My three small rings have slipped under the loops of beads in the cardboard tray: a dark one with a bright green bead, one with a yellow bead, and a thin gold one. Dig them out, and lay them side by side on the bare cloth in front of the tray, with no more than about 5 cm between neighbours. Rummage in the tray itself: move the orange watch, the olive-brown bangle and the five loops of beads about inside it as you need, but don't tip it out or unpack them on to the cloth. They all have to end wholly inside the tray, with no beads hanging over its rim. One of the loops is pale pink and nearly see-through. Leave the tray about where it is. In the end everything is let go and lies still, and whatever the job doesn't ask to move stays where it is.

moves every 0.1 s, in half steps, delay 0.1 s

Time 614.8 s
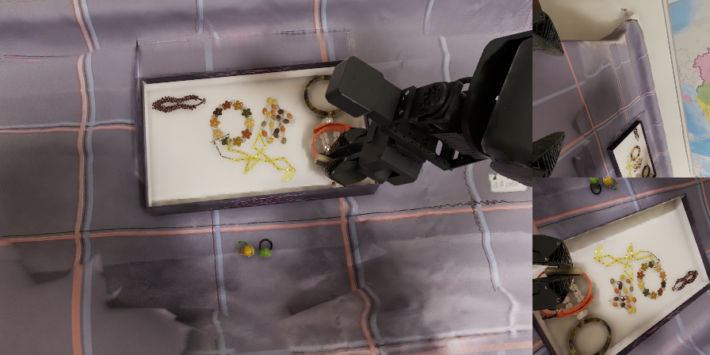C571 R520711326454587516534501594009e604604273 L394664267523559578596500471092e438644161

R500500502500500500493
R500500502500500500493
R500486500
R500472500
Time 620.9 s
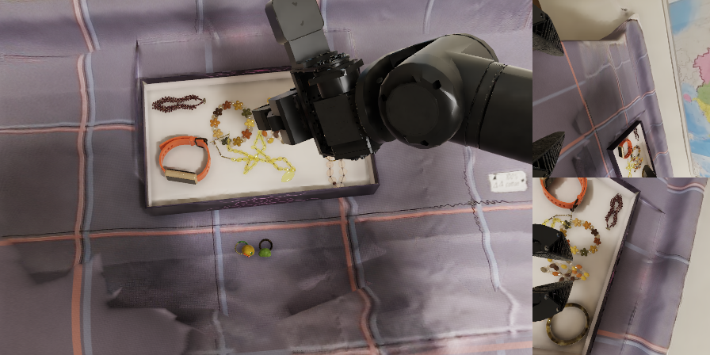C571 R506704344477588543592505539026e587610278 L394664267523559578596500471092e438644161

R581510490487534489500e522494495
R559506489490524491500e516494497
R536502494496514494500e510496499
R514502497498506496500e504498500
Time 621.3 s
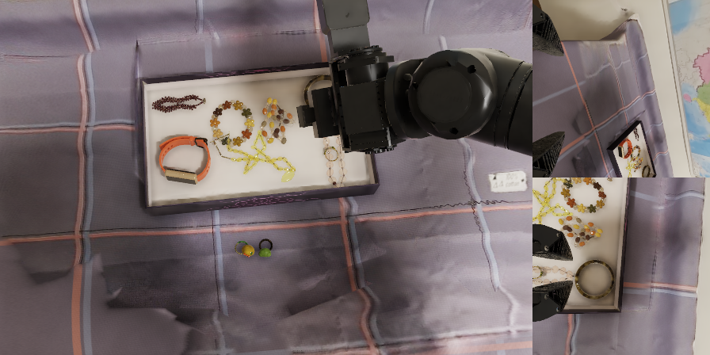C571 R521706343492592539598501518026e591609277 L394664267523559578596500471092e438644161

hold
hold
hold
hold
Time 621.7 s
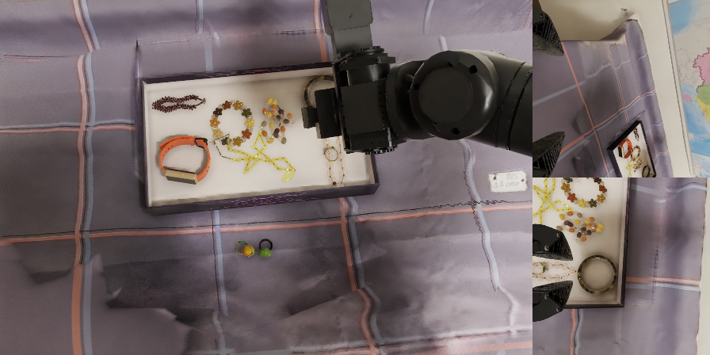C571 R522706342494592538599500516026e591609277 L394664267523559578596500471092e438644161

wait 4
R502508500500500502507
R502518502500498502507
R504528500500498500506
R504532496
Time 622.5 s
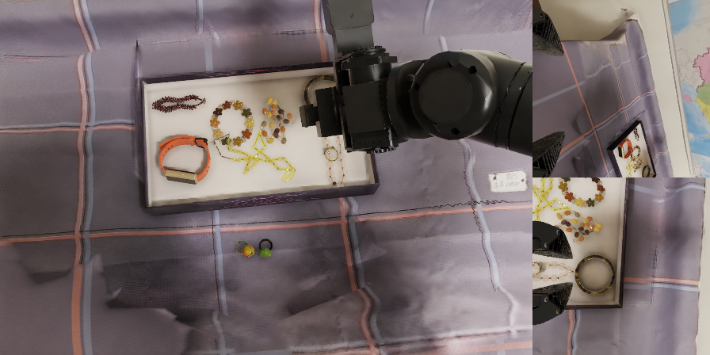C571 R522708343493592539599500516032e590610277 L394664267523559578596500471092e438644161

R500528494
R502524496
R500518496
R500514496
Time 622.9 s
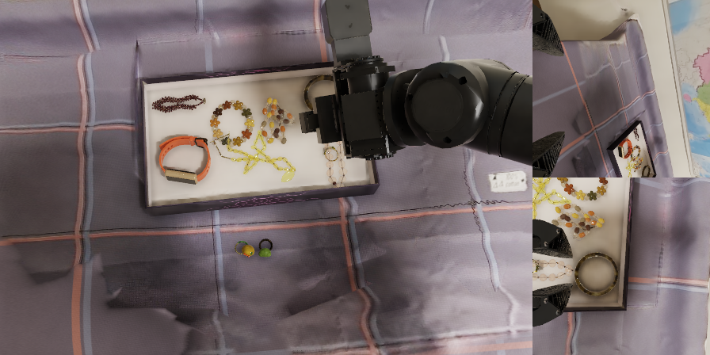C571 R522713343493592539599500517033e589611277 L394664267523559578596500471092e438644161

R500510498
R500508498
R500506496498500500468
R498504496498500500468
